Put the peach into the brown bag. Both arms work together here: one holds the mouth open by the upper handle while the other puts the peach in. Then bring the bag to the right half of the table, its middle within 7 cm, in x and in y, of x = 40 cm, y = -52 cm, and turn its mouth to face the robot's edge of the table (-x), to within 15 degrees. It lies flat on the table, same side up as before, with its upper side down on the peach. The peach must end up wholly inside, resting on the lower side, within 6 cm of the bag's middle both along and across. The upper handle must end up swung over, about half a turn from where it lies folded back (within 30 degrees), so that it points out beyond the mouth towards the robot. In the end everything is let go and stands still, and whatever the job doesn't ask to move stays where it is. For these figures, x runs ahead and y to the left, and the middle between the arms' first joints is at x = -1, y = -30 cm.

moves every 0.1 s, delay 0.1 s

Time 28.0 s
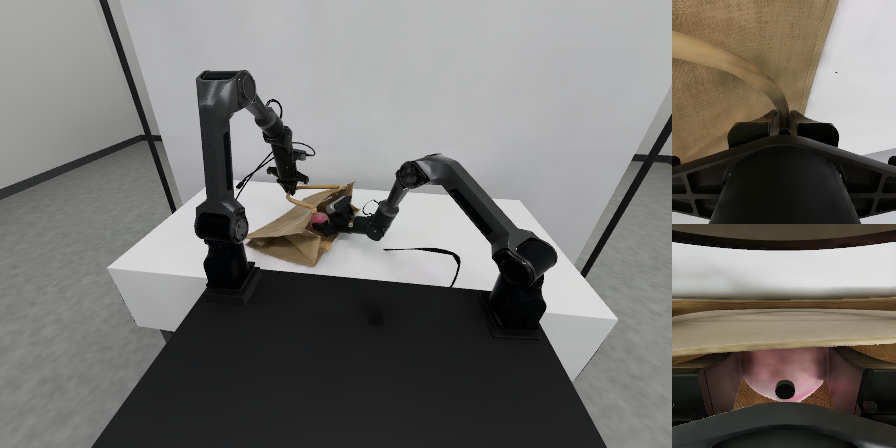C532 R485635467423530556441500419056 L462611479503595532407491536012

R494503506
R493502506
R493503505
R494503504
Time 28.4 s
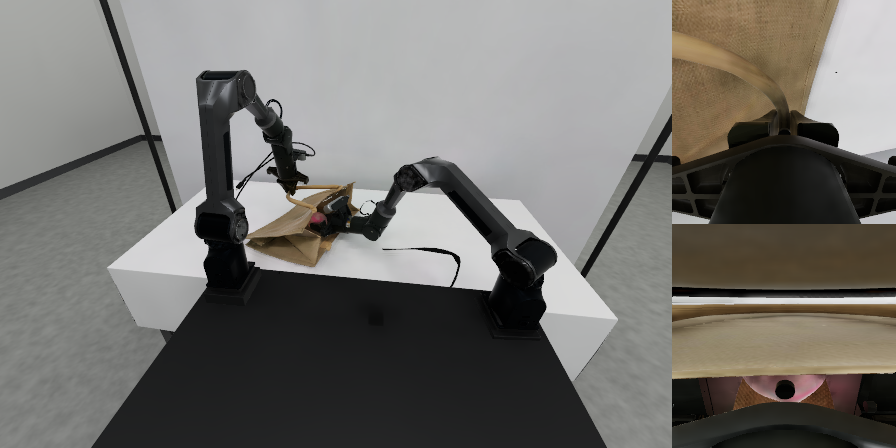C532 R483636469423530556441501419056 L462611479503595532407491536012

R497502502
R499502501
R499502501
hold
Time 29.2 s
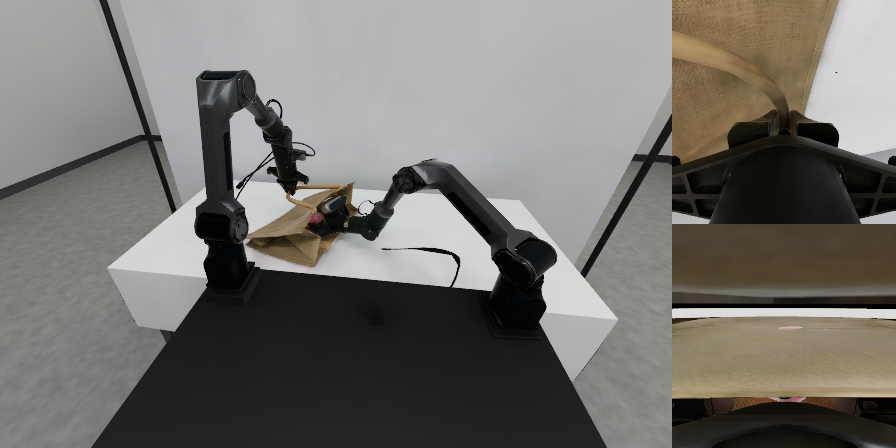C532 R481636470423530556441500419056 L462611479503595532407491536012

L504472499501501490500
L507462498501500486500
L510458497501499484500
L514458495501499482500
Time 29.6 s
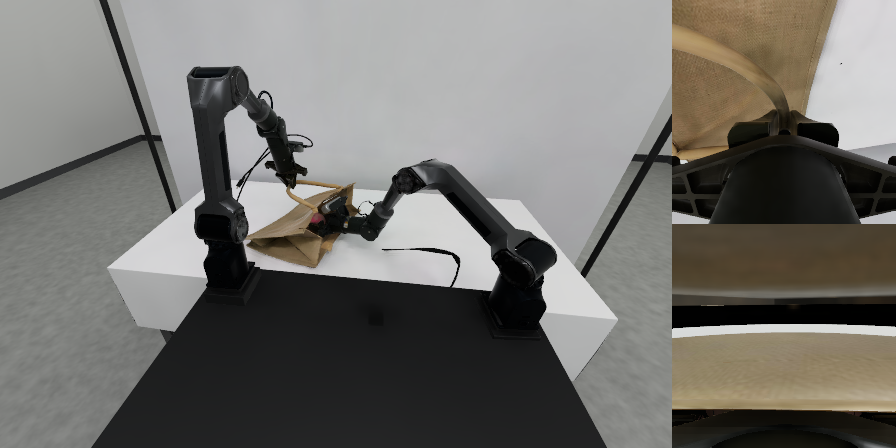C532 R481637470423530557440499420056 L463603478513593533407500537012

L517459494501499482500
L521462492501498482500
L525464490501499482500
L529467488501499483500
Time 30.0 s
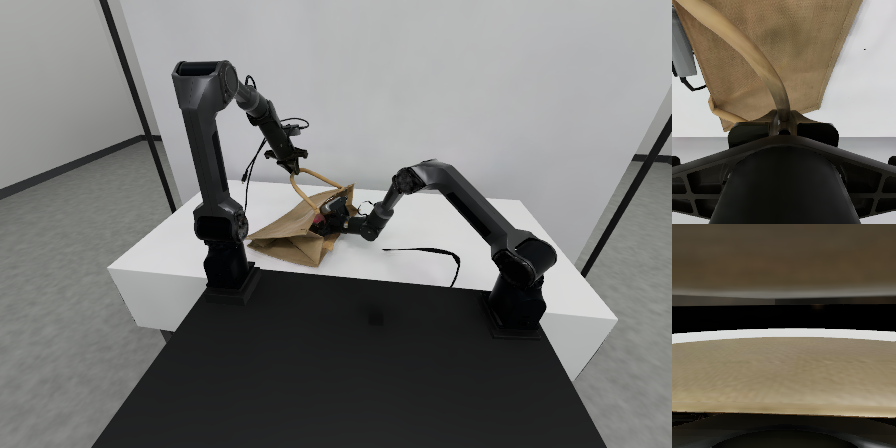C532 R482637470423530557440499420056 L469588476532588536408518535012

L531470486500499484500
R500499499501500500532 L533474483500499486500
R500499499501500500532 L536477481499499487500
R500499500500500500519 L529486484500499495500
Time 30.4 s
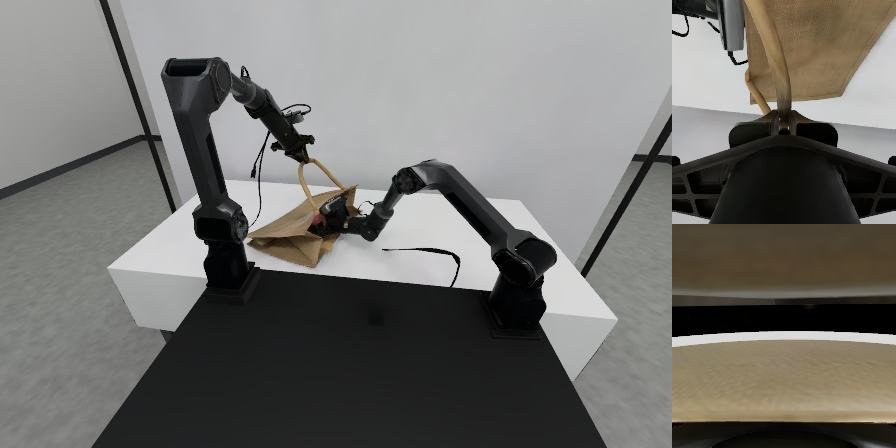C532 R482637470423530557440499420076 L477580473543582539411530535011

L522493488501499503500
R515497490 L517498491502499509500
R529495480 L513500493503499512500
R541489471500500499500 L512499495504499512500
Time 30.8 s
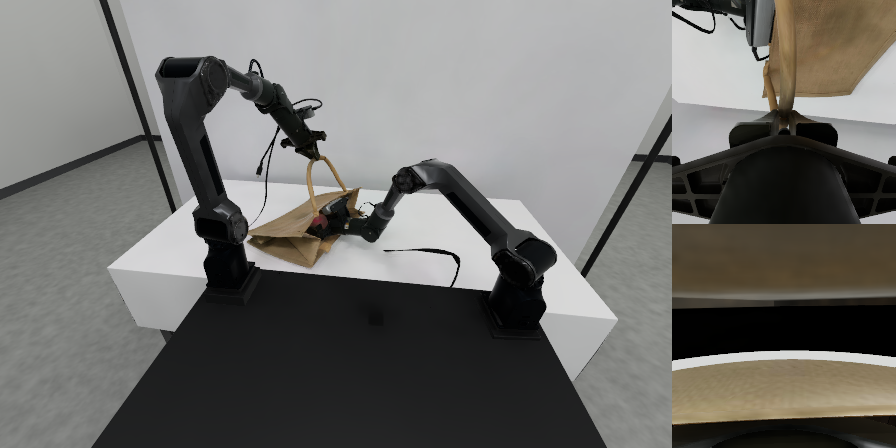C532 R483637467423531556441498419087 L485577468541582540411527536011

R550486470500500497500 L511495497505499512500
R556479469499501495500 L511494498506498511500
R558474467498501494500 L511494498506498511500
R560466469498503494500 L511497497505499511500
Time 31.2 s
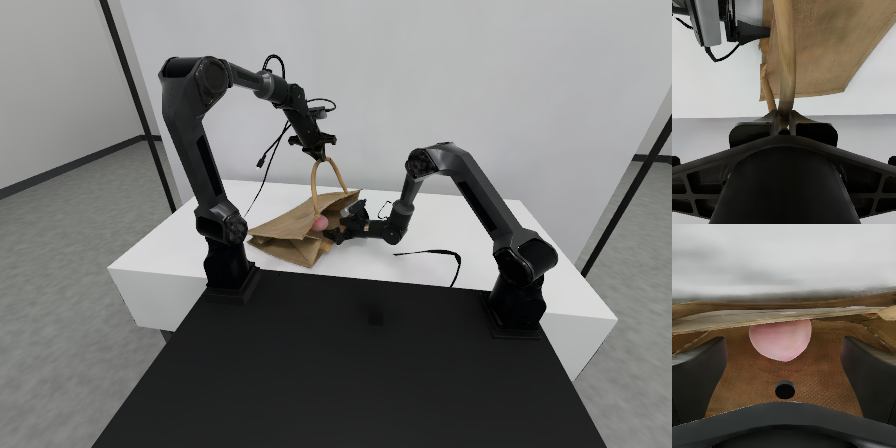C532 R499633456425536556440498420087 L490576465529584545408512537010

R562461472498506495500 L511499497505499512500
R566456476498511496500 L511502497504499512500
R568454478498514496500 L511504497504498512500
R572457478496520496500 L511504497504498512500
